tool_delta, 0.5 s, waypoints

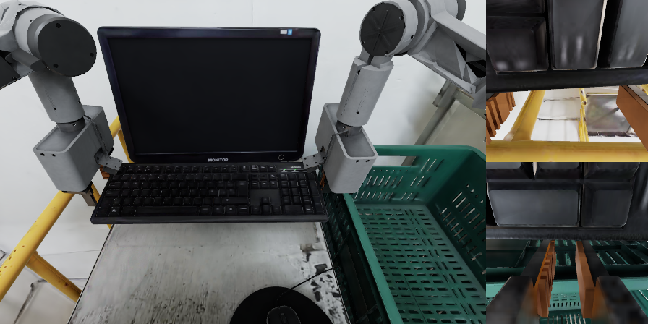R 168 352 325, 2 99 10, -1 -10 99, 12. L -297 354 321, -12 99 0, 2 0 -100, 64. Base. Camera 481, 0 67 75, 100 1 0

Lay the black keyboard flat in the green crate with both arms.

R501446459500501500499 L493557466500499500498 B500500500
